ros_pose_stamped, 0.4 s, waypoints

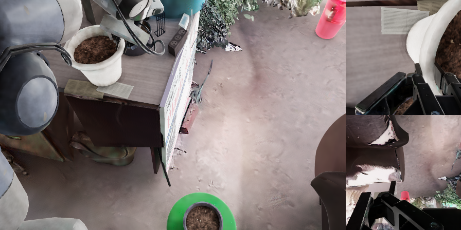R 348 -389 578, 49 0 -87, 1 100 1, 88. L 627 466 433, -5 34 -94, -15 93 34, 24. Camera 48 36 1111, 49 21 -84, 39 -92 0
right_pose: {position: {x: 0.3476, y: -0.3890, z: 0.5785}, orientation: {x: 0.006, y: 0.967, z: 0.003, w: 0.255}}
right_gripper: {position: 0.0877}
left_pose: {position: {x: 0.6273, y: 0.4657, z: 0.4334}, orientation: {x: 0.076, y: -0.982, z: -0.175, w: 0.012}}
left_gripper: {position: 0.0236}

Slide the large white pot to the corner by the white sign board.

left_pose: {position: {x: 0.6415, y: 0.3766, z: 0.4306}, orientation: {x: 0.087, y: -0.981, z: -0.171, w: 0.017}}
left_gripper: {position: 0.0003}
